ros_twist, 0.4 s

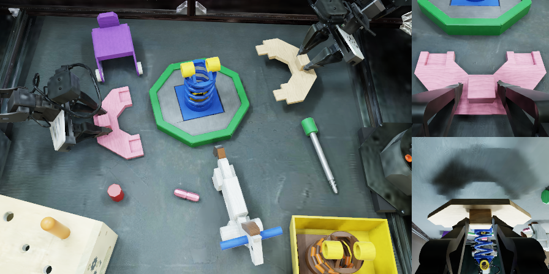R 243 -261 72, -18 62 -77, -96 -27 2, 30. L 97 181 25, 21 -77 -61, -96 -27 1, 38. Camera -261 -11 699, 44 -4 -90, 1 -100 5

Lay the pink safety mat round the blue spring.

right_twist: {linear: {x: 0.000, y: 0.000, z: 0.000}, angular: {x: 0.00, y: 0.00, z: 0.00}}
right_gripper: {position: 0.000}
left_twist: {linear: {x: -0.003, y: 0.005, z: 0.000}, angular: {x: 0.00, y: 0.00, z: 0.01}}
left_gripper: {position: 0.000}
